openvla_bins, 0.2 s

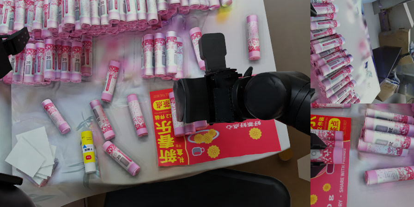R 103 -10 827, -14 2 99, 98 -10 14, 18. L -328 -181 771, 41 -63 66, 91 26 -33, 105. Camera 852, -27 -22 -94

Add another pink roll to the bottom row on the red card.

130 130 134 128 128 128 34 128 128 128 128 128 128 255
